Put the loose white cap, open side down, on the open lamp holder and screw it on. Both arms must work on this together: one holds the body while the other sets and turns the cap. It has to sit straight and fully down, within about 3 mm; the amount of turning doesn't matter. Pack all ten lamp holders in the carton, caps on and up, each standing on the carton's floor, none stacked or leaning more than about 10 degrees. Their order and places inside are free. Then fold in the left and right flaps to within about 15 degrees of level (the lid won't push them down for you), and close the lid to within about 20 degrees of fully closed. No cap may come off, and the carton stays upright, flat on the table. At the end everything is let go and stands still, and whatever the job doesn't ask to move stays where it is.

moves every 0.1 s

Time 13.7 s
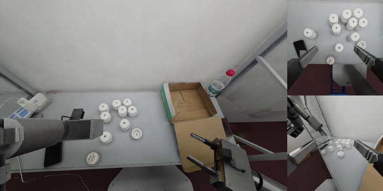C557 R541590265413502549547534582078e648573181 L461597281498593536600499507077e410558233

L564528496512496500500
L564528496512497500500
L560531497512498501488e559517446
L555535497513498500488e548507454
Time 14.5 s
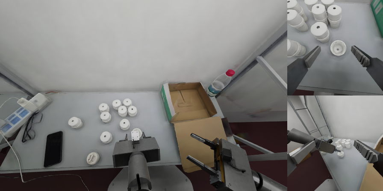C557 R541590265413502549547534582078e648573181 L497626281492577563599500513066e446569206

L503508501e507500490
L501502499
hold
hold
L501505504
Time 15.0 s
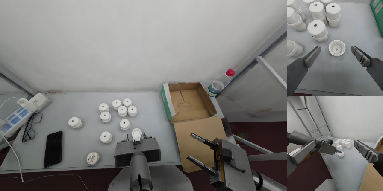C557 R541590265413502549547534582078e648573181 L498627281492577563599499513066e448570204

L502509508501500501500
L501516509
L501522509
L500519507
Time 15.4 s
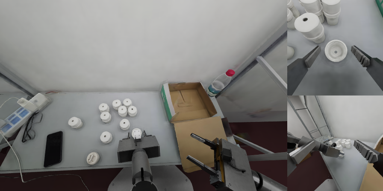C557 R541590265413502549547534582078e648573181 L498635285492577564599500513066e448567210

L500514505
L500507502500500500469
L500501500500500500469
L500500500500500500489
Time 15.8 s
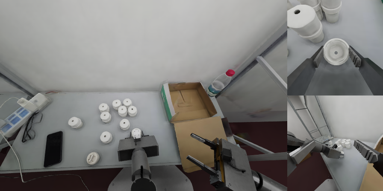C557 R541590265413502549547534582078e648573181 L498638286492577564599500513047e448567212

L500500500500500500489
L500500500500500500489
R500500500500500500489 L500494500
R499500500500500500489 L500488500
R498500501 L501475499
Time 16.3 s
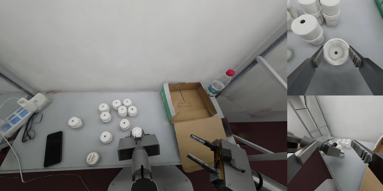C557 R541590265413502549547534582067e647573181 L498633286492576564599500513047e447567211

R498501501 L503463498
R497501502 L507466497496501489490
R495501503 L511471495491503479490
R494501503 L512475494488504473490
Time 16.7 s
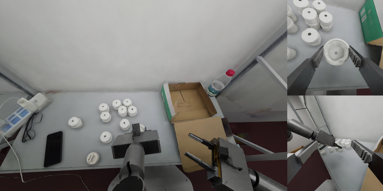C557 R539590266413502549547534581067e646574182 L503618285512581557597478510047e441570209

R494501504 L516476494486505468490e475510489
R493501505 L517478493486505468490e475508493
R493501504 L519477492486504468490
R493501504 L519476492486506467490
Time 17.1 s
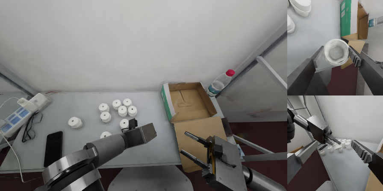C557 R536591268413502549547534581067e643575184 L511609281556573539575435512047e429573206

R493501504 L517476493486505467490
R494501503 L517477493486505468490
R495501503501500500500 L518476492486505468490e466494516
R497501503 L516479492487504471490e473493517
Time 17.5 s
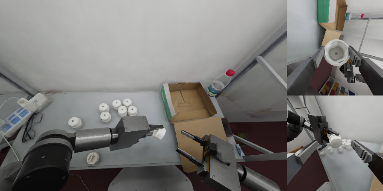C557 R534592269413502549547533582067e641575185 L519598278589541521537409521047e417572210

R497500502 L514482492488504474490
R498500501 L510487495491502482490
L506492498494501489490
L503497498498501495490
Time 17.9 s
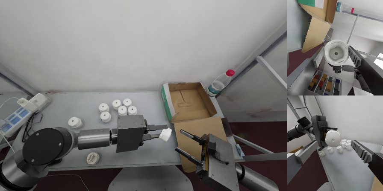C557 R533592269413501549547533582067e640576185 L523594276597520515515405529047e415571213

hold
hold
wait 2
R493502502
R486503505
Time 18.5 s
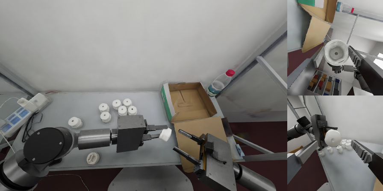C557 R531593270413502550547533582067e638576186 L523594276597520515515405529047e415571213

R482501508
R479501510
R482501510
R486499509
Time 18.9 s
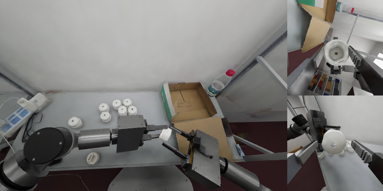C557 R523593274413501549547533582067e631577190 L523594276597520515515405529047e415571213

R493499504500500500469
R498499501500500500469
R500500500500500500489
R500501500500500500489
R500501500500500500489
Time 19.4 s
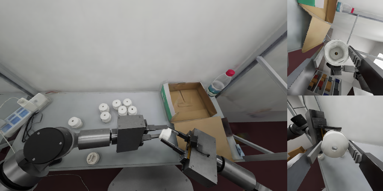C557 R522593274413501549547533582047e629577191 L523594276597520515515406529047e415571213

L500500500500500500519
L500500500500500500520
L500500500500500500508
hold
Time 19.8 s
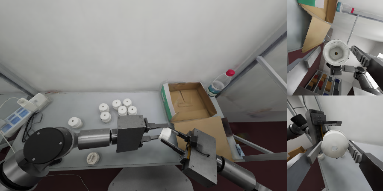C557 R522593274413501549547533582047e629577191 L523594276597520515515406529066e414571212

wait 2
L494499500
L488497499
L475497497
L464497494501500501500
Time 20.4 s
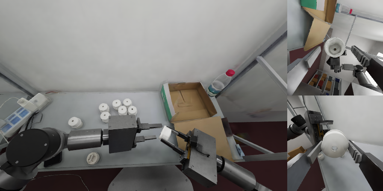C557 R522593274413501549547533582047e630577191 L515592275597520515515405528065e408571209

R501500499 L457505489514500508500
R503500498 L453513485526500514500
R507500497 L449517483530499516500
R510501496 L446518481531499517500
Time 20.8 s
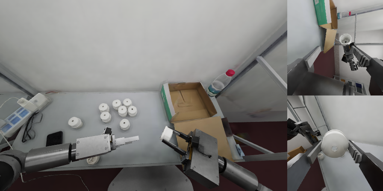C557 R523593273413501549547533582047e631577190 L495596268591533526536407492065e392570195

R507502499501501494490 L446519480530499518500
R503503501503502488490 L446519480530499518500
R501503503504503485490 L447519480531500517500
R500504504505503483490 L447518479531500517500
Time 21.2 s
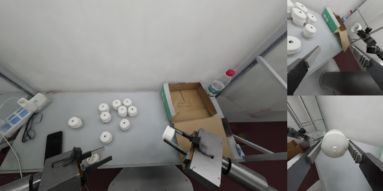C557 R525594274416512552554522581047e633577189 L474603260581540542557431456065e379564175

R499504506505503482490 L446517479530499517500
R499505507505503482490 L447518479530499517500
R499504508505503483490 L452520482530499516500
R498504508505504483490 L457522484530499516500
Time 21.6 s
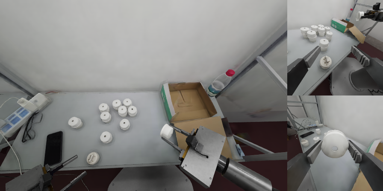C557 R525597277426532559561496579047e632577195 L450611251568535564572483433066e366551162

R498503507505503485490 L470530490520499511494e501500496
R498502506504502487490 L483537495510500506494
R499501505503502489490 L495537503505500503500
R500501504502502492490 L503538506
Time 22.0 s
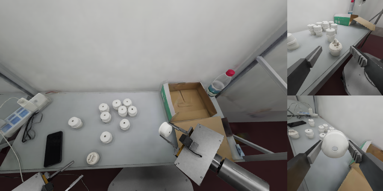C557 R524599279434541563561480577047e628577199 L443628248565532569573499432060e369554164

R500501503501501495490 L504526506
R499500502501500497490 L503515505
L502507502
hold
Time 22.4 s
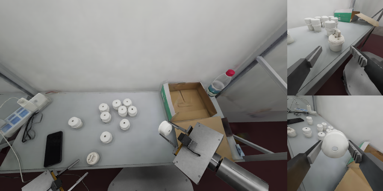C557 R524598280436543564561476576047e627577200 L444634250565532569573499432060e372559169

hold
hold
L504505504
L509510508501501500500
L514512514
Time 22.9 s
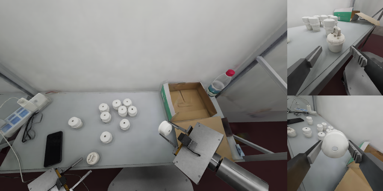C557 R524598280436543564561476576047e627577200 L447637252565531569573500431060e375561171

L517512518
L515507516
L512503513
L506502506500500500465
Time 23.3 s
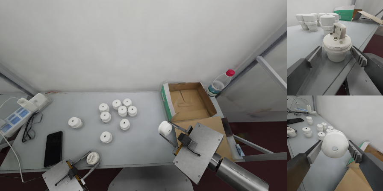C557 R524598280436543564561476576047e627577200 L452640259565531569573500431050e380565176

L502500502500500500465
L500500500500500500485
L500500500500500500486
L500500500500500500486
L500493500
L500487500
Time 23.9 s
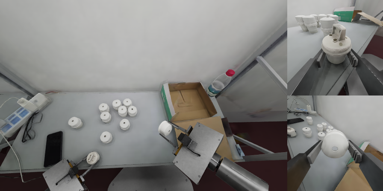C557 R524598280436543564561476576047e627577200 L453638259565531569573499431039e379565175

L499473499
L499460499
L507457503501503503490
L516456507502505507490
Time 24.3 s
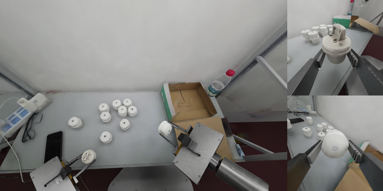C557 R524598280436543564561476576047e627577200 L455621260566533567570503429039e376561169

L533465517505512516490
L547475525508519524490
L552478533510521526490
L553483535511521527490
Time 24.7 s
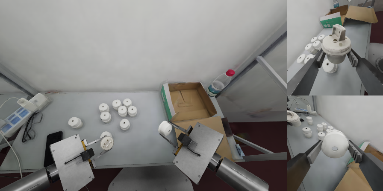C557 R524598280436543564561476576047e627577200 L475611272568551552541532415039e388568180

L552490539511521527490
L552494542511521527490e538496595
L551500544511521526490e547485590
L549505545511521526490
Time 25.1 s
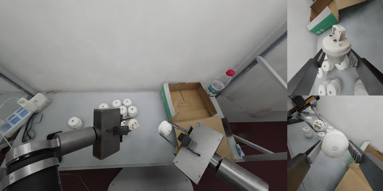C557 R524598280436543564561476576047e627577200 L494611288559569541500551414039e402568214

L544500530509518523490
L538494515509516520490
L525493501506511514490e541492510
L514491494503506508490e529504493
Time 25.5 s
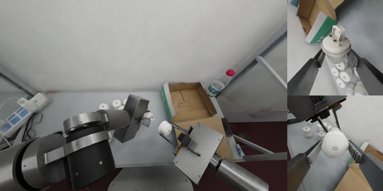C557 R524598280436543564561476576047e626577200 L510610296544582537462554425039e424560232

R498502503 L507497494500502503490
R495504506
R490507511 Le507507489
R486509516 Le509508486
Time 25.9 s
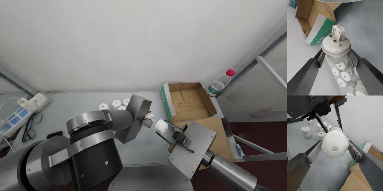C557 R521601282436543564560476576047e624577202 L511609295543582537461554425039e428561230

R489507513500501500490
R493504508
R496501504
Le502503496
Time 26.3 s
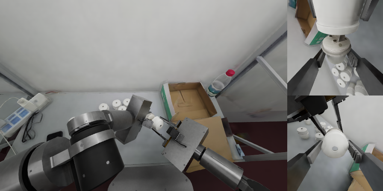C557 R517603286437543564561476576047e619576204 L511609295543583536461553425039e429562229

Le502503496
hold
hold
hold
R496501503
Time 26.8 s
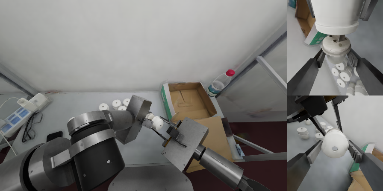C557 R517603286437543564561476576047e619576204 L511609295543583536461553425039e430563228

R493502506499501499490
R492502507495504503490
R492502508492506507490
R493503507487510515490
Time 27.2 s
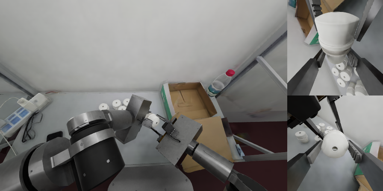C557 R513604290438544565568489573047e613575204 L510609295543583537461553425039e430563228

R494503506482514521490
R495503505482514520490
R496503504484512519490e489498496
R498502503491507510490e499499503 L502500498
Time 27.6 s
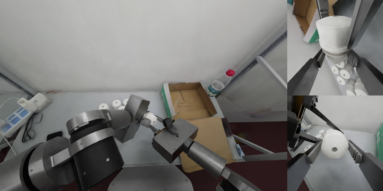C557 R511605291438544565578526557047e606574199 L509610296541583537460553425040e429563228

L502499498
L502499498
L503499498
L503499498
L503499498
L503499498
L503499499
L503499499
L503499498
L503499498
L502499498
L502499498
R500500500496503506490 L503499498
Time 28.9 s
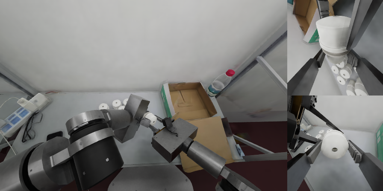C557 R511605291438544565578528555047e605574199 L508610296541583538460553425040e429563228

R500500500491507511490 L503499498
R501500500484512518490 L503499498
R501500500480515523490e493498494 L503499498
R500500500479516524490e497499497 L503499498
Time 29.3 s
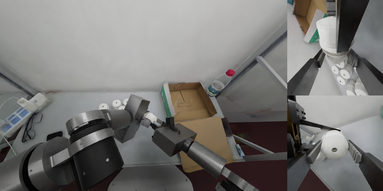C557 R512605292438544565573562528047e602573195 L509610296541583537460553425040e429563228

R500500501480515524490 L502499499
R500500500479516524490 L502499499
R500500500480515523490 L503500498
R500500500481515523490 L502500499
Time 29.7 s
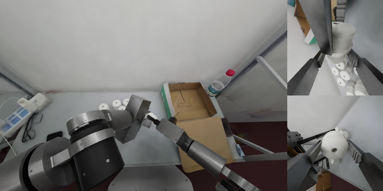C557 R512605292438544565547587486047e601573194 L510610295542583537460553425040e430563228

R500500500480515523490
R500500500480515523490
R500500500479515524490
R500500500479515524490
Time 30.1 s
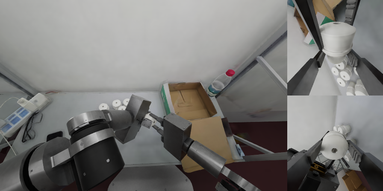C557 R512606292438544565507586449047e601573194 L510610295542583537460553425040e430563228

R500500500480516523490
R500500500480515523490
R500500500480515524490
R500500500484512518490
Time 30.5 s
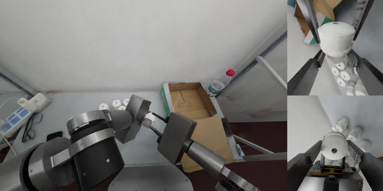C557 R512606292439544565466560428047e601573194 L510610295542583537460553425040e430563228

R500499501489508512490
R502498499495504507490
R503497496
R504497495e517505507
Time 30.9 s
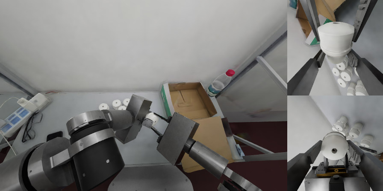C557 R514605291439544566457551426047e602573194 L511609295544582536461554426040e430563228

R504497495e520505510
R502498498
hold
hold
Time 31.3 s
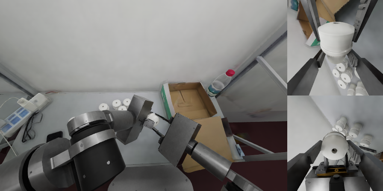C557 R515605291439544566457551426047e607574196 L512608294544582536461554426040e430563228

hold
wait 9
R500499500500500500518
R500499500500500500518
R500500500500500500506
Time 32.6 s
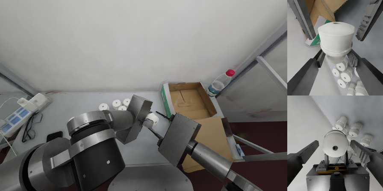C557 R514604291439544566457552426064e607574196 L512609295544582536461554426040e430563228

hold
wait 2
R504497495
R508494490
R510492488508494490500
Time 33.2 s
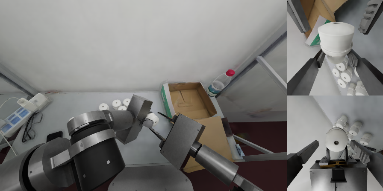C557 R516602288438543566460555427064e610575196 L512609295544582536461554426040e430563228

R510489488516488481500e529505513
R510488490522483474500e531503520 L500499499499499497490e501504494
R509488491528479468500 L500499499497498495490e499505493
R507488493528479467500 L500498499493496490490
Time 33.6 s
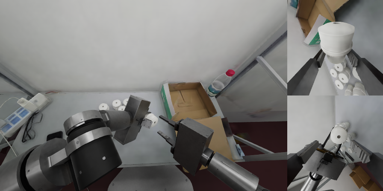C557 R520596283438544565508586450064e621576204 L511609295548581534466553422040e429564226

R506488496528479467500e512498512 L501496499490493485490
R504487499525477468500e499500501 L502497498486490479490
R502488499521477468500 L503496497483489475490
R499487502519475467500 L503496496482489474490e477506491
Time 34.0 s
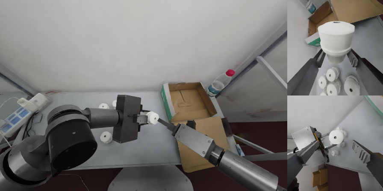C557 R522591283438550561563577501064e622575211 L513606294569567528496542409040e424567221

R497487504518474466500e479493519 L505497496482488472490e477506490
R496488506518474466500e474491519 L505498496483488473490
R495490507517475466500 L505498496482488474490
R492494510517477471500 L504498497485490478490
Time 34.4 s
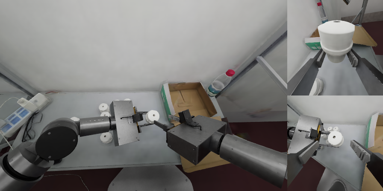C557 R519587285445563554582529549064e613571220 L514605292587541528524515404039e419570215

R490498512517477475500e483489517 L503498497488492483490
R492502510513484483500e488494508 L502498498492495489490e496501497
R493505508507491492500 L502499499495497493490e495500500
R496503504503495496500 L500500500498498497490
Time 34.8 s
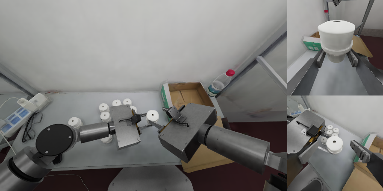C557 R515587289446565554572503569064e608567225 L515605291590530531532500405039e418571213

hold
hold
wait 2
R498504502
R495507504
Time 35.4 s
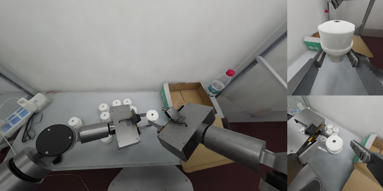C557 R515589289447566553571501570064e608567225 L515605292590530531533500405039e418571213

R494513505501500500500
R494518505e495504489
R496516504e494504489
R497511502 Le495498505
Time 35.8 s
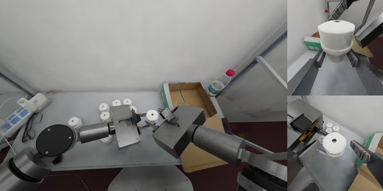C557 R513596291447565554572501570064e607568223 L515605291590530531533500405039e418571213

R499505501500500500473 Le495498505
R500501500500500500473
R500500500500500500491
R500500500500500500491
R500500500500500500491
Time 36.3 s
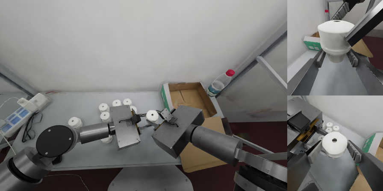C557 R512596291447565554571501570047e607568223 L515605291590530531533500406039e417571213

L500500500500500500517
L501500500500500500517
L500500500500500500507
hold
